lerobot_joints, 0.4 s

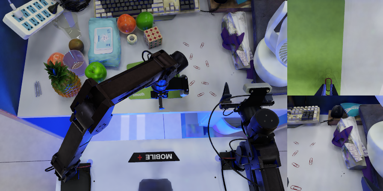R joints 1 2 1 -11 0 2, 238 -300 121, 97 0 -24, 0 -100 -2, 88. L joints -52 127 101 -65 -1 39, 260 -27 21, -1 2 -100, -100 3 1, 8. Camera -31 36 871, 32 -1 -95, -6 -100 -1
{"right_j1.pos": 0.8, "right_j2.pos": 2.0, "right_j3.pos": 0.6, "right_j4.pos": -10.8, "right_j5.pos": -0.1, "right_j6.pos": 1.9, "right_grip.pos": 100, "left_j1.pos": -52.1, "left_j2.pos": 126.5, "left_j3.pos": 100.7, "left_j4.pos": -64.8, "left_j5.pos": -0.6, "left_j6.pos": 39.5, "left_grip.pos": 9}

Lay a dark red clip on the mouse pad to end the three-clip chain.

{"right_j1.pos": 0.8, "right_j2.pos": 2.0, "right_j3.pos": 0.6, "right_j4.pos": -10.8, "right_j5.pos": -0.1, "right_j6.pos": 1.9, "right_grip.pos": 100, "left_j1.pos": -53.0, "left_j2.pos": 127.8, "left_j3.pos": 101.9, "left_j4.pos": -64.2, "left_j5.pos": -1.0, "left_j6.pos": 38.5, "left_grip.pos": 0}
